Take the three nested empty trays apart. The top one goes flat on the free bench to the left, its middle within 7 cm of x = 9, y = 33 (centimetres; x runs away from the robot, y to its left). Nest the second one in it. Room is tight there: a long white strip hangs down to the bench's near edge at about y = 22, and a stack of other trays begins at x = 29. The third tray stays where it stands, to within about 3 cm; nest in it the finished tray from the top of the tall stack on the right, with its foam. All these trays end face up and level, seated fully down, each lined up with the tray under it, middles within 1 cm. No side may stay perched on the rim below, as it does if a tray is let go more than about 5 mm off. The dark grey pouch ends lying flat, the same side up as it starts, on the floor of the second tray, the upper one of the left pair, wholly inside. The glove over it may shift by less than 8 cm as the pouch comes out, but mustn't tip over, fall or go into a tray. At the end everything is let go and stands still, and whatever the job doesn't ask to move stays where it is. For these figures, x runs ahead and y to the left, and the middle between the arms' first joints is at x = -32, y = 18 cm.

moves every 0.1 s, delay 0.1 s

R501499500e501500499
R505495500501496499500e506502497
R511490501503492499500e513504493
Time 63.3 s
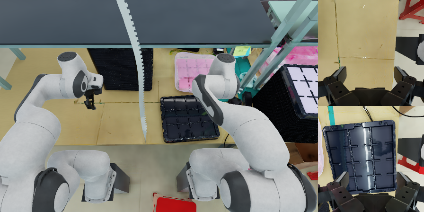C561 R569708372501600499501499400085e571621256 L418707370503600498504498400085e418622252

R520485501504487498500e523507488
R528480501506482497500e533511483
R533478500507477496500e543515479
R537478499507473496500e552520476
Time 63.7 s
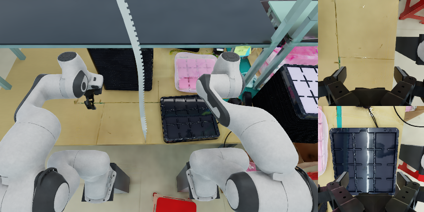C561 R577704374503600503515503401085e578623254 L418707370503600498504498400085e418622252

R540481498507470496500e561525477
R543487498506468497500e569530480
R545496500504466497500e576535485
R544507503503464498500e581540493
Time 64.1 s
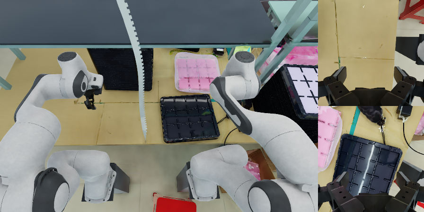C561 R589700376506599511540507409085e592628250 L418707370503600498504498400085e418622252

R541520507502462498500e584544501
R536534511500461499500e585549510
R529547514499460499500e583554518
R521559516497460500500e580557527
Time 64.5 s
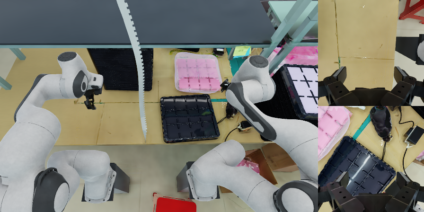C561 R604707379505599514570506429085e613638252 L418707370503600498504498400085e418622252

R512568518496460500500e575560533
R503575517495460500500e569562539
R494579516494461500500e561563542
R487579514494463501500e553562543
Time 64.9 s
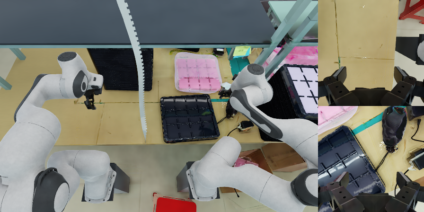C561 R609731384502600509594501466085e634653263 L418707370503600498504498400085e418622252

R482575511494466501500e544559543
R480568508494469501500e535554539
R481558506495474501500e527548534
R484545505496479501500e520540527
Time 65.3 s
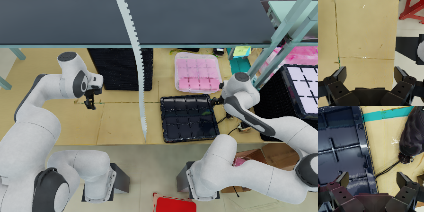C561 R605751386501600503600499494085e644664274 L418707370503600498504498400085e418622252

R489530504498485500500e514531518
R495516504499491500500e509522510
R500507504500495500500
R502502504
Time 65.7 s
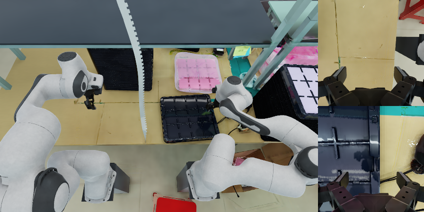C561 R601760386500600500600500508085e648670280 L418707370503600498504498400085e418622252

R503502504
R502502503
R502502503
R501502503
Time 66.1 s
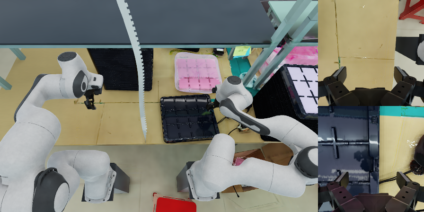C561 R601760386500600500600500509085e648671280 L418707370503600498504498400085e418622252

R499502503
R498502502
R498501502
R499501501
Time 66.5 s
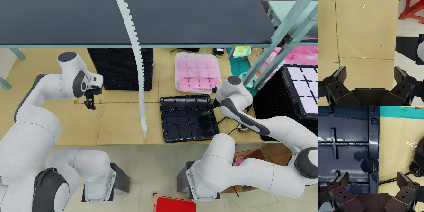C561 R601761387500600500600500510085e649673280 L418707370503600498504498400085e418622252

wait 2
R502500499
R502500499
R502500499
R502500499
R502500499
R502500499
R502500499
R502500499
R501500499
R501500498
R501500498
R501500498
R501500498
R501506498500500499460
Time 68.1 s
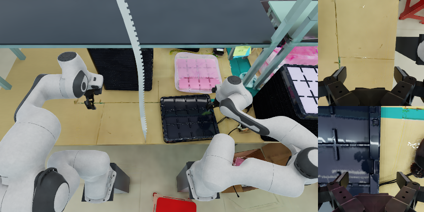C561 R601761387499600500600501510085e649674280 L418707370503600498504498400085e418622252

R501513498500500499460
R501520499500500499460
R498525500500500500474
R495525501501500501489
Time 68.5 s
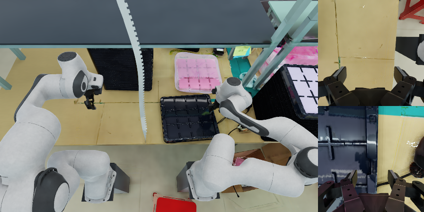C561 R603765386501600499600499510050e649675280 L418707370503600498504498400085e418622252

R493523503
R493520504
R493518505
R494512506
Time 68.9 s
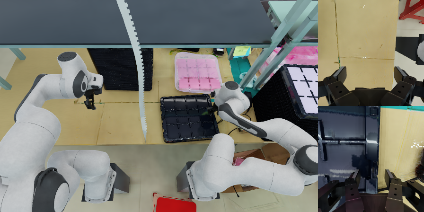C561 R603772385501600499599499511044e650676281 L418707370503600498504498400085e418622252

R494506506
R494502507501503501460
R494501507501503501460
R494501507501503501460
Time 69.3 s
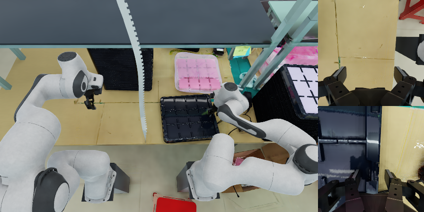C561 R602774385501600499599499512037e650677282 L418707370503600498504498400085e418622252

R498503506501503501470
R497504505500503501481
R497504505500502501480
R497504505500502501480
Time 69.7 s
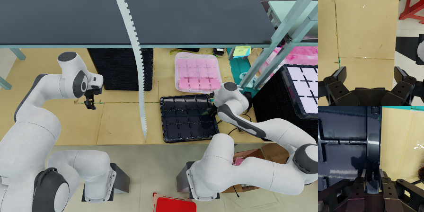C561 R602773386501600500599499512020e650677282 L418707370503600498504498400085e418622252

R497504505
R497504505
R497504505
R497504505
R498499502
R498493499
R498485500
R498476500
R498470500
R497468499500502502490
R496475496499502502490
R495484494499502503490
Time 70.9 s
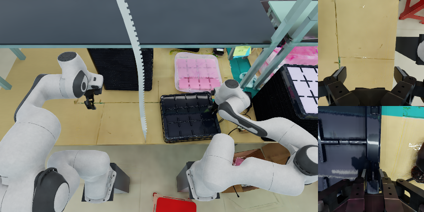C561 R603767388503600502599497511020e649676281 L418707370503600498504498400085e418622252

R494490493498501503490
R493493492498501503490
R492493492498501503490
R492493492498501503490
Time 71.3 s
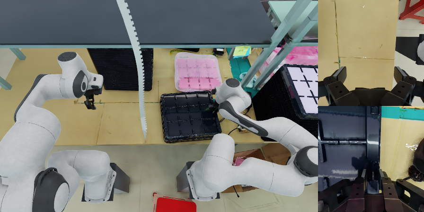C561 R603765388502600502599497510020e649675281 L418707370503600498504498400085e418622252

R494494493
R497495495
R499498496
R500499498
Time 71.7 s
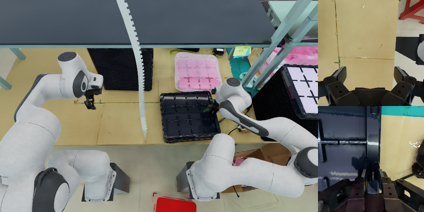C561 R601764386500600500600500509020e649674280 L418707370503600498504498400085e418622252

hold
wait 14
R492501502500501500490
R484501503500502500490
R470502504500505500490
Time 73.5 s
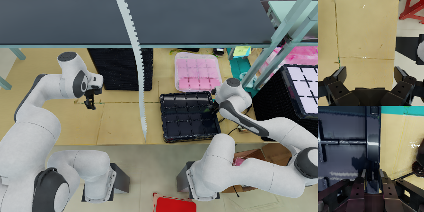C561 R601764386500600500599500510020e649674280 L418707370503600498504498400085e418622252

R458503504500508500490
R458503502500508500490
R455504501500507500490
R455504500500507499490
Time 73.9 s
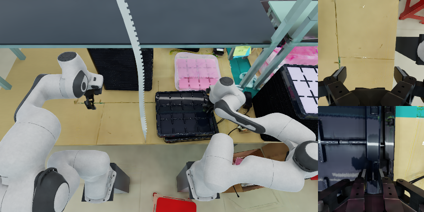C561 R589764388500600500600500506020e649674288 L418707370503600498504498400085e418622252

R461504500501507499490
R459504500501506499490
R457504501501506499490
R462504501501505499490
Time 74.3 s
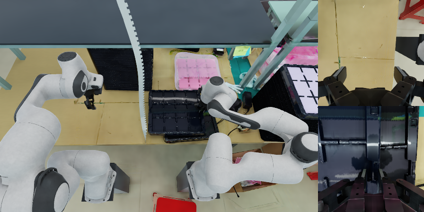C561 R577764388499600500600501502020e649674296 L418707370503600498504498400085e418622252

R460504501501504499490
R458504502501503499490
R463504502501503499490
R461504503501503499490
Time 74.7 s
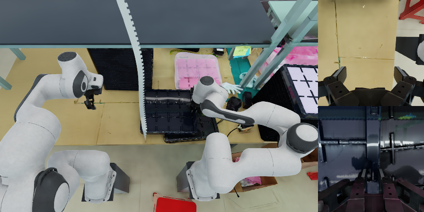C561 R565764388499600500600501501020e648674306 L418707370503600498504498400085e418622252

R459504504501503498490
R464504506501503498490
R461504507501503498490
R460504508501503499490
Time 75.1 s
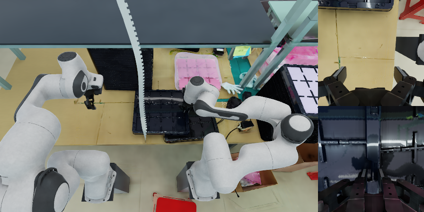C561 R550764388499600500600501501020e644674318 L418707370503600498504498400085e418622252

R464504507501503499490
R462504506
R460504506500503499490
R464505505500503499490
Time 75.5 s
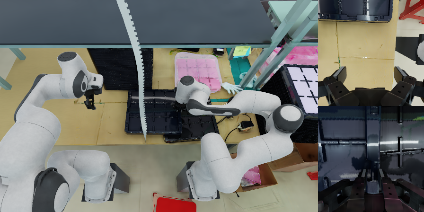C561 R539764388499600501600501502020e640674328 L418707370503600498504498400085e418622252

R461505505500503499490
R459505504500503499490
R463504504500503499490
R460504503500503499490
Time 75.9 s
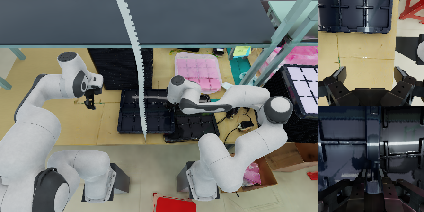C561 R527764389500600501600500502020e633674339 L418707370503600498504498400085e418622252

R459504503499504499490
R463505503499504499490
R461505503499504499490
R459505503499504499490
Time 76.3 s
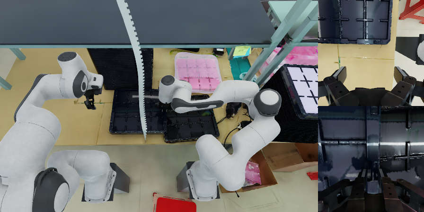C561 R514764389499600501600501503020e624674348 L418707370503600498504498400085e418622252

R464505502499504499490
R461506502499504499490
R460506502499504498490
R465506502499504498490
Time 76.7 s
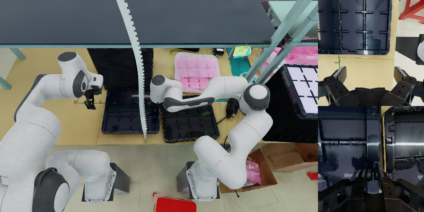C561 R500763389499600502600501502020e613675357 L418707370503600498504498400085e418622252

R470510501499503498490
R475514501498503498490
R487521501498504498490
R495526501498504499490
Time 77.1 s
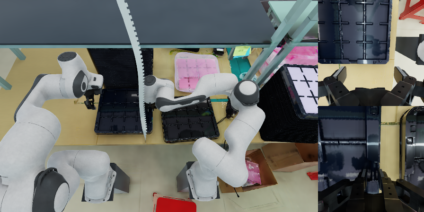C561 R491764389500600502600500503020e605675361 L418707370503600498504498400085e418622252

R501523501498504499490
R503522501499504500490
R502520501500504501490
R500520501500503501490
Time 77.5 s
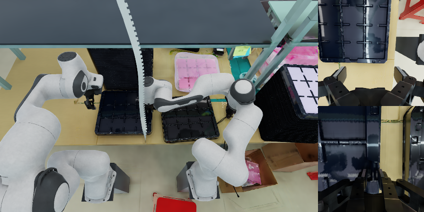C561 R491768389502600500600498502020e603676363 L418707370503600498504498400085e418622252

R499518501501503501490
R499519502501503501490
R498519502501503501490
R497520502502503502490
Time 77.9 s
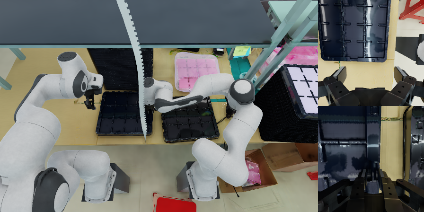C561 R492771388502600499600498502020e603676363 L418707370503600498504498400085e418622252

R497520502502503502490
R496518501501503502490
R496515500501502502490
R496513500501502502490
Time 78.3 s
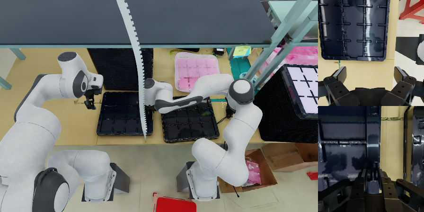C561 R492773389502600500600498502020e603677363 L418707370503600498504498400085e418622252

R495512501501502502490
R495511501501502502490
R495511501501502502490
R495511499500502502490
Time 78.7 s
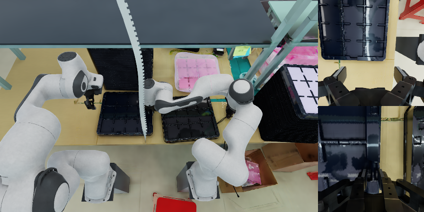C561 R492774389502600501600498501020e603677363 L418707370503600498504498400085e418622252

R496509498
R497506498
R498502500
hold
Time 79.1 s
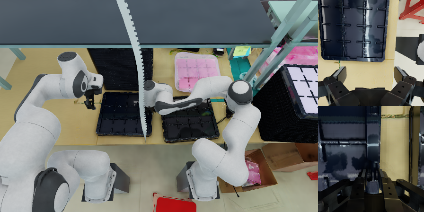C561 R491777389500600500600500500020e603681364 L418707370503600498504498400085e418622252

R503497501
R503497501
R503497501
R502497500
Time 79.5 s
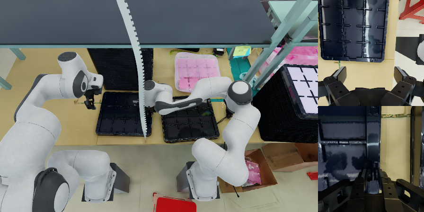C561 R491777389500600500600500499020e603683364 L418707370503600498504498400085e418622252

R502497500
R502498500
R502498500
R502499500
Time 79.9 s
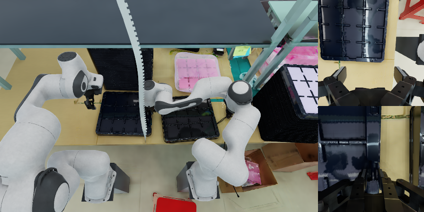C561 R491776389500600500600500499020e603682364 L418707370503600498504498400085e418622252

R502499500
R502499500
R502499500
R502499500
R502499500
R502499500
R502499500501500499521
R502499500501500499521
R502499499500500499521
R502500499500500499514
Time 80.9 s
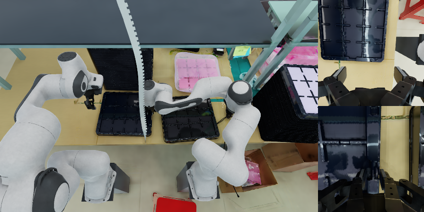C561 R491776389500600501600500500032e603682364 L418707370503600498504498400085e418622252

R502501498
R502501497
R501502497
R501502497
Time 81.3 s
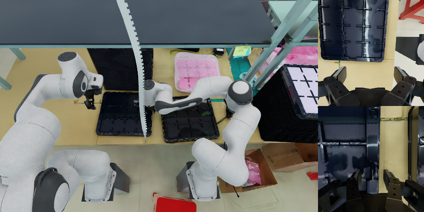C561 R491776390500600501600500500040e603682364 L418707370503600498504498400085e418622252

R501502498
R501502498
hold
hold
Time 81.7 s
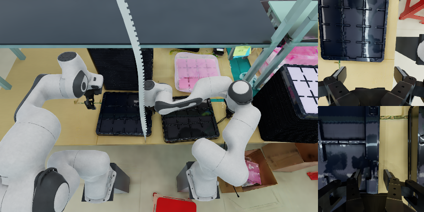C561 R491776389501600501600499500040e603682364 L418707370503600498504498400085e418622252

R501492498
R502484497
R504471497
R507460498
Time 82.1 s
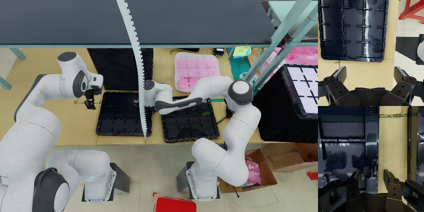C561 R491775388501600500600499499040e604681363 L418707370503600498504498400085e418622252

R522464500
R536473500502499500500
R542485500
R547493499500497501500
